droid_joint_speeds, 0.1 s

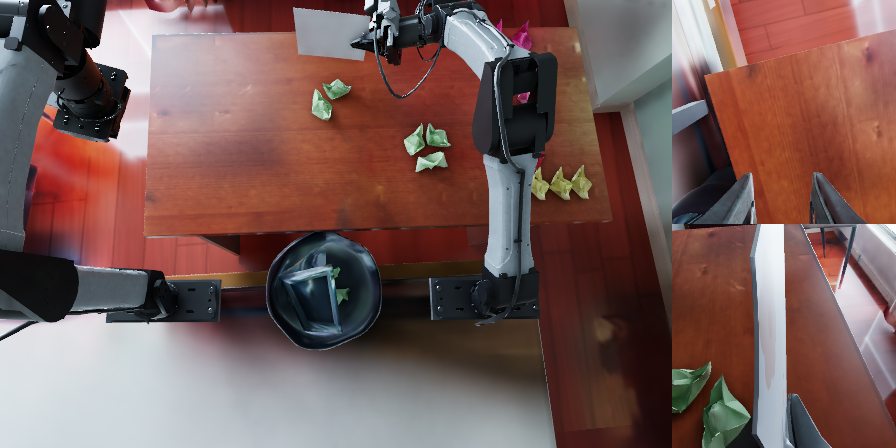R joints 10 149 116 -27 -60 -56, 530 -67 114, 9 90 -43, 99 -10 0, 8. L joints -4 89 89 -89 -12 -83, 266 329 284, 3 21 -98, 98 -18 0, 29. Camera 2 3 867, 18 -3 -98, -1 -100 3

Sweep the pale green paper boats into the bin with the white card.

[0.08, -0.40, -1.04, 0.76, 0.09, 0.10, 1.00, 0.00, 0.00, 0.00, 0.00, 0.00, 0.00, 0.70]
